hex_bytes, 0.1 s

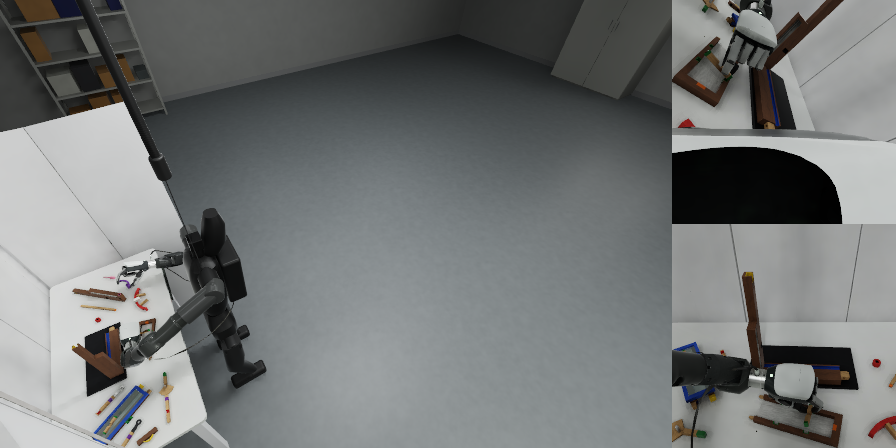R -1160 1526 1024, -2 27 -96, -67 -72 -18, 54, tips -62 115 175, -56 191 167, -41 122 106, -58 127 97, -85 124 93. L -1046 1664 803, -25 93 28, -31 -35 89, 8, tips -6 138 181, -6 167 177, 5 124 115, 24 130 113, 45 130 116. Camera 1692, 0 72 70, 100 0 0

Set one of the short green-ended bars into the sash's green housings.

80080080080080080076480080080080080080080080080080080080080080080080580B80484C806824FFF800800800800800800800800800800800800800800800
